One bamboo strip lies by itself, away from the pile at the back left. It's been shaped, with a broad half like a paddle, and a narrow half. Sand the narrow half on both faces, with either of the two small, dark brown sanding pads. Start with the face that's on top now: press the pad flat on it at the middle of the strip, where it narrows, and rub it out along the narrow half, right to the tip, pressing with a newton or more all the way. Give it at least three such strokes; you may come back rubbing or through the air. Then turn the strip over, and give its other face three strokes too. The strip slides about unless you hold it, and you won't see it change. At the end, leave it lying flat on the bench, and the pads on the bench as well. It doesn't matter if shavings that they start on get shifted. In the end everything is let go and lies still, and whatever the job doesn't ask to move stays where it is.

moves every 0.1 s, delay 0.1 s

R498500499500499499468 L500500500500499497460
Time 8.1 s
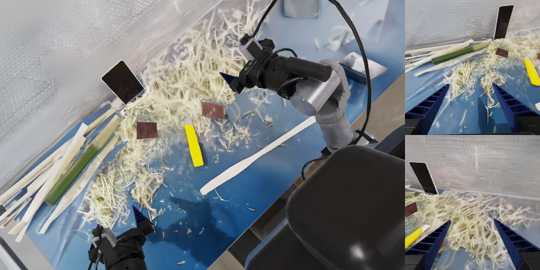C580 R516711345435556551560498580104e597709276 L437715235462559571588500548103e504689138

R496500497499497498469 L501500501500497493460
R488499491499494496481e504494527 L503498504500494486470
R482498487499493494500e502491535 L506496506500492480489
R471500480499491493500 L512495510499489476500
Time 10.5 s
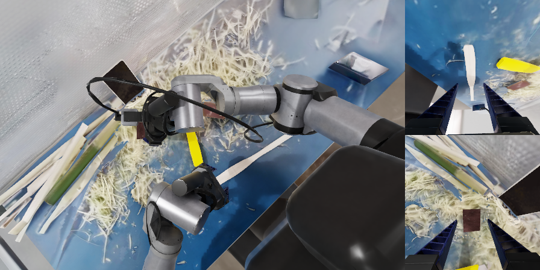C580 R451731298444583498495500600073e552679301 L510731259532593520446500584061e471695188

hold
hold
R501507499 L500494500
R501514499 L500489499500499500500
R503518499 L498495499e486487498
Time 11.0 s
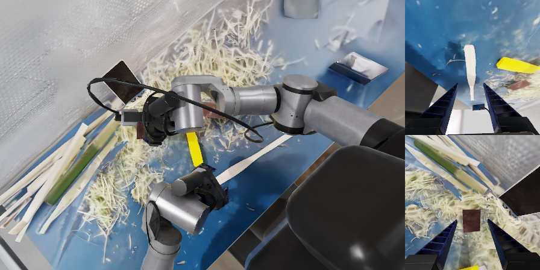C580 R451732298444583498495499600073e552680301 L510730259532593520446500584061e469694187

R502517498e503499505 L498503498500499501500e484484493
R501512498e502495507 L498517497
R502508502 L500528498
R501504500 L500528497
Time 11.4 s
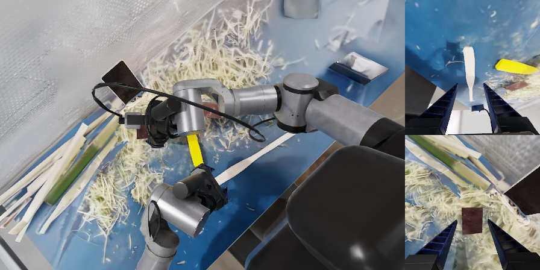C580 R451738298444583498495500600073e553680302 L509733259531593521445499583061e466690185

R501504500 L500521497e498497491
R501505500 L500513499e495494494
R501505500e500494506 L500509498
R500504499e500492507 L500505500
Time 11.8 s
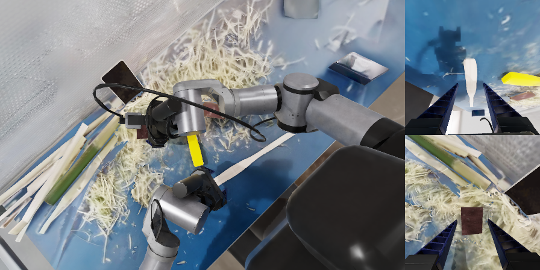C580 R452739297444583497495500600073e553680303 L509741258531593521445500583061e466690182

R500503502 L500504500
R500503500 L500503500
R501504500 L501503499
R501504500 L501503500
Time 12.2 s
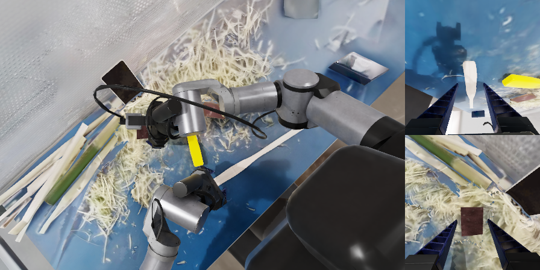C580 R451740298444583498495500600073e553678304 L509742258531593521445500583061e466691182

R501504500e500495504 L500503500
R501504500e500495504
R502503500
R502503500
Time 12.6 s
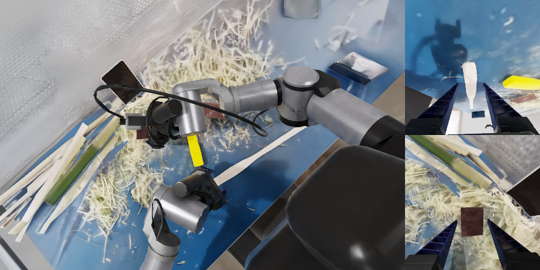C580 R451740297443582497495500600073e553677305 L509743258531593521445500583061e467691181

R502503500
R502503500
R502503500
R502503500
R502503500
R502503500500499499460 L501500500500500500460
R502503500500499499460 L501500500500500500460
R502503502501500499460 L500500499500500500460
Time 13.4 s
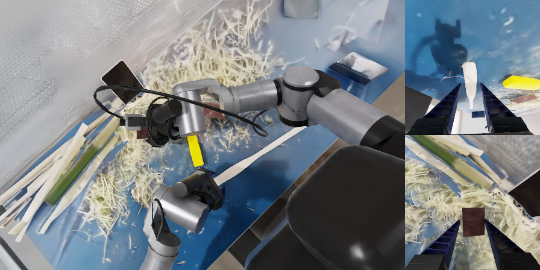C580 R451740297443582497494500600056e553677305 L509743258531593521445500583038e467691181

R502503502501501499460 L500500499500500500472
R502503502500501499460 L500500500500500500475
R502503502500500499460 L500500500500500500475
R502503502 L500500500500500500475
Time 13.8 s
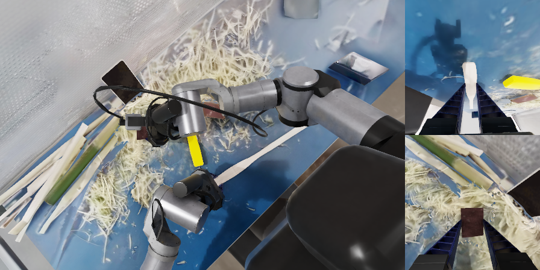C580 R451740297443582497494500600051e553677305 L509743258531593521445500583026e467691181

R502503502
R502503502
R502503502
R502503502
R502503502
R502503502
R502503502
R502503502
R504497500 L499495497
R505491499 L497489495
R511479489500495500490 L486485484500499500490
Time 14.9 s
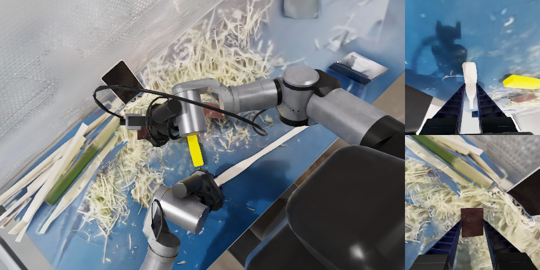C580 R452740297444583497494500600051e553676306 L509742257531593521445500583026e466690180

R515469478500490501490 L476483473501498500490
R522470468500484501490 L468486464501496501490
R528477461500480501490 L466489460500495501490
R532486459500479501490 L466494457500494500490
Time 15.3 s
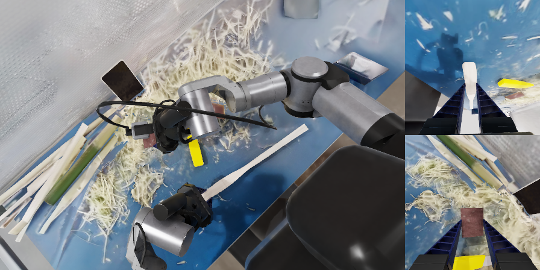C580 R459730288446583488478499597051e557675311 L498736246530593522442500581026e464682166

R533492457500479500490 L466497456500493500490
R535503457500479499490 L471504458499492500490
R534509457500479500490 L475509462500492500490
R533519460500481500490 L486514474500494500490
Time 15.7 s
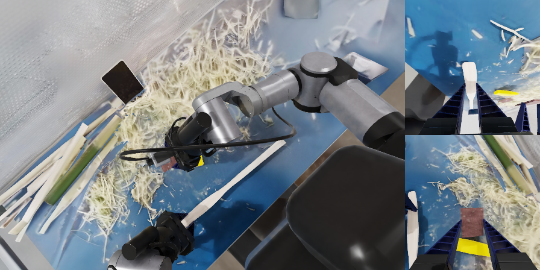C580 R473728271451583473450499586051e563677313 L486736229528593525435499576026e468669146

R530523462499482500490 L494517485499496500490
R523525473499488499490 L500513495
R515523483499494500490 L501509498e506508499
R508517490e507513492 L501505501e504507500
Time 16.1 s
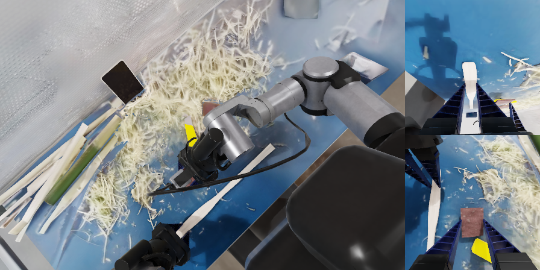C580 R483737258458583463433499574051e567681313 L483741223527593526431500573026e472667140

R505512493e504511493 L501504500
R502506496 L500503500
R501504499 L500502501
R501504500 L500502501
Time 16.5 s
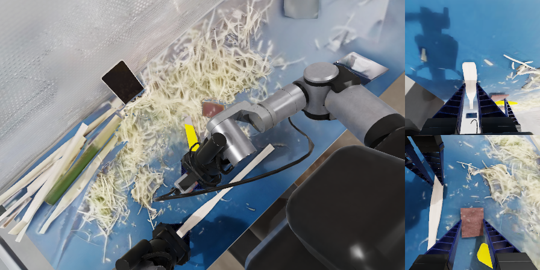C580 R484741256458583462432499573051e569685311 L483743223527593526431500573026e473669140

R500503500 L500502501
R500502500
hold
hold
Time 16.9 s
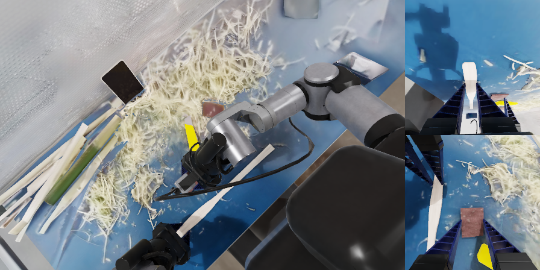C580 R485742256459583462432499573051e570685311 L483743223527593526431500573026e473669140

hold
R500501499500500500522
R500500499500500500522
R500500499500500500519
hold
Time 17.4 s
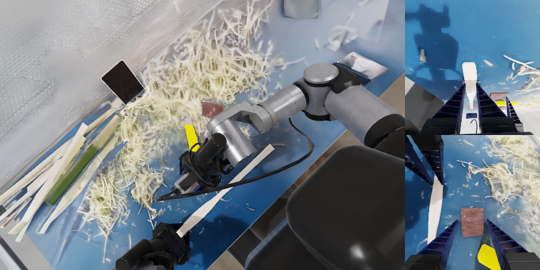C580 R485742256459583462432499573070e570685310 L483743223527593526431500573026e473669140

hold
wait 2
R501498500499500501500
R501496500498500502500
R500497500497500503500
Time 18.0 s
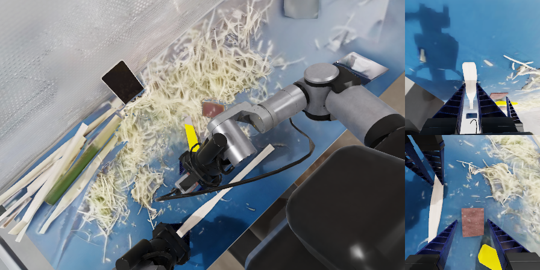C580 R485742256458582461432499573072e570685311 L483743223527593526431500573026e473669140

R499499500497500503500
R500502500
R500501500499500501500
R499501500
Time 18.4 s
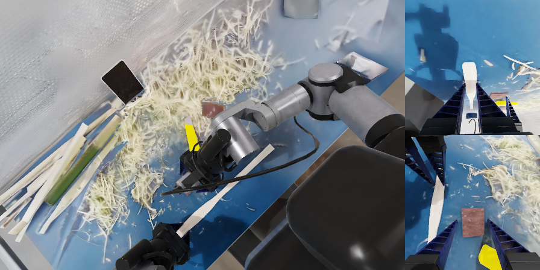C580 R485742256456580459431500573072e573686311 L483743223527593526431500573026e473669140

R500502501
R500503501
R500503501
R500502501
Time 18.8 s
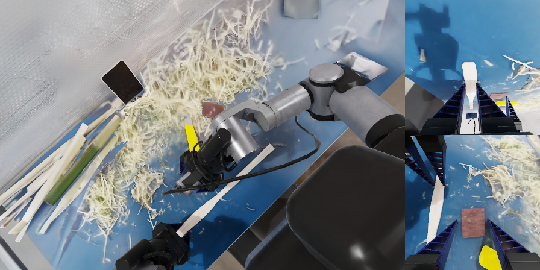C580 R485742256455579458431500573072e573687311 L483743223527593526431500573026e473669140

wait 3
R500502501
R500503501
R501503501
R501502501
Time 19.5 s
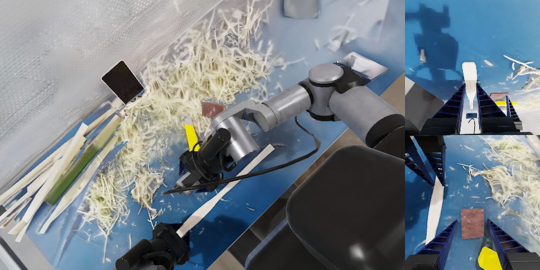C580 R484742255455579458431499573072e573687311 L483743223527593526431500573026e473669140

R501502501
R502502501
R502502501
R501502501
R501502501
R502503501
R502502501500500500460
R501502501500500500460
R501502502500500500460
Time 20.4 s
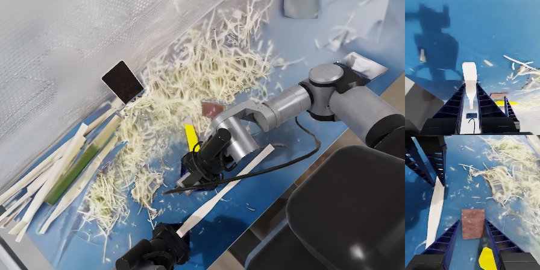C580 R484742255455578458431499573056e574687311 L483743223527593526431500573026e473669140

R501501502500500500460
R501501502500501499460
R501502502501501499460
R501502502
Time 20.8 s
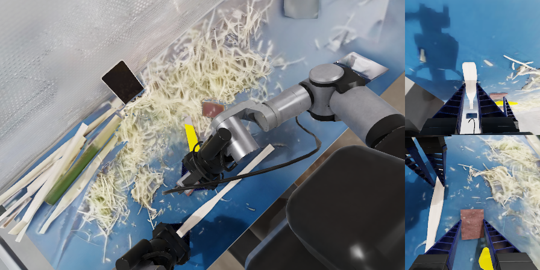C580 R484742255454578458432500573051e574687311 L483743223527593526431500573026e473669140

R501501502
R502501502
R502501502
R501502502
R501502502
R501501502
R501501502
R501494499
R500487497
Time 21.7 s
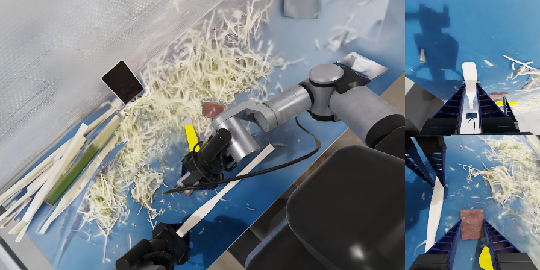C580 R485742255455579458432500573051e573687311 L483743223527593526431500573026e473669140

R502479481
R505474466
R524483466
R540495477
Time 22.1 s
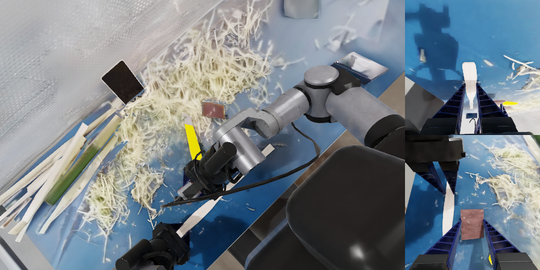C580 R487736247455579459433500574051e572687310 L483743223527593526431500573026e473669140

R546508491
R541512498
R526513503e531508501
R515510501e520507498
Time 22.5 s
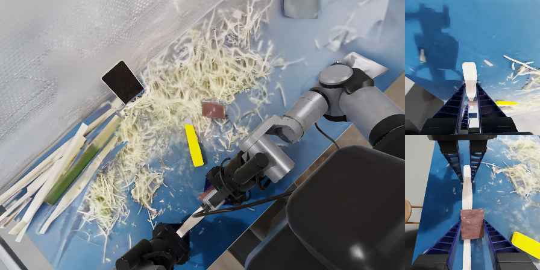C580 R503739245455579459432499573051e583690311 L483743223527593526431500573026e473669140

R506505501
R503503501
R501502499
R501503499
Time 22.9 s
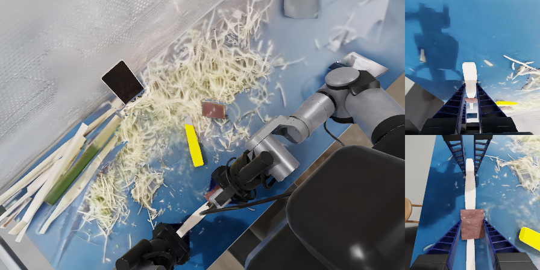C580 R506742245455579459432499573051e587692310 L483743223527593526431500573026e473669140

R501503500
R501504500
R501504501
R502504501
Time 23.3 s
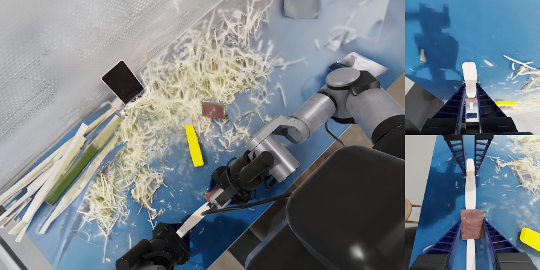C580 R505742245454579458432499573051e588692310 L483743223527593526431500573026e473669140

R502503501
R502503501
R502503501
R502503501
R502503501
R502503501
R503503502
R505503504
R508503506
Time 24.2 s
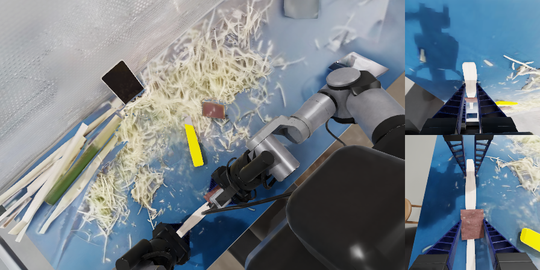C580 R505742245454578458432499573051e589692310 L483743223527593526431500573026e473669140

R511504509
R512504510
R512504511
R512504512
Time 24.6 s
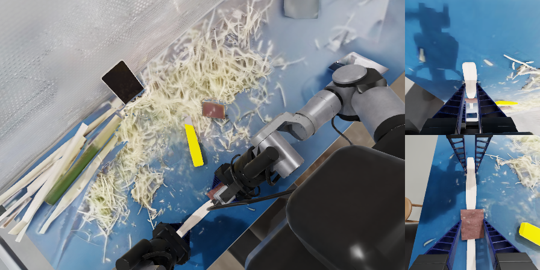C580 R508742247454578458432499573051e592691312 L483743223527593526431500573026e473669140

R513504512
R513504512
R513504512
R513504512
